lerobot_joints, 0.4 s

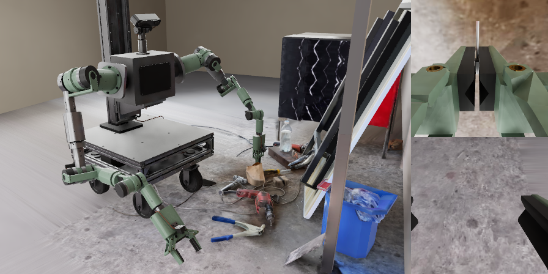R joints 108 -87 -68 -81 13 52 -8, 735 -433 200, 74 0 -67, -1 -100 -1, 75. L joints 106 51 -71 -87 -45 55 -18, 323 691 57, 1 0 -100, -8 -100 0, 3. Torso joints 46. Base. Camera 1436 -1208 1028, -60 73 -34, 77 63 0
{"right_j1.pos": 108.3, "right_j2.pos": -86.7, "right_j3.pos": -67.8, "right_j4.pos": -80.6, "right_j5.pos": 13.1, "right_j6.pos": 52.4, "right_j7.pos": -7.7, "right_grip.pos": 100, "left_j1.pos": 106.0, "left_j2.pos": 51.0, "left_j3.pos": -71.3, "left_j4.pos": -86.5, "left_j5.pos": -45.2, "left_j6.pos": 54.7, "left_j7.pos": -17.6, "left_grip.pos": 3, "t1.pos": 46.0, "forward.pos": 0.0, "left.pos": 0.0, "turn_left.pos": 0.0}

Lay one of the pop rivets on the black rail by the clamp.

{"right_j1.pos": 108.3, "right_j2.pos": -86.7, "right_j3.pos": -67.8, "right_j4.pos": -80.6, "right_j5.pos": 13.1, "right_j6.pos": 52.4, "right_j7.pos": -7.7, "right_grip.pos": 100, "left_j1.pos": 103.3, "left_j2.pos": 49.4, "left_j3.pos": -76.1, "left_j4.pos": -92.2, "left_j5.pos": -47.2, "left_j6.pos": 62.8, "left_j7.pos": -31.7, "left_grip.pos": 0, "t1.pos": 46.0, "forward.pos": 0.0, "left.pos": 0.0, "turn_left.pos": 0.1}
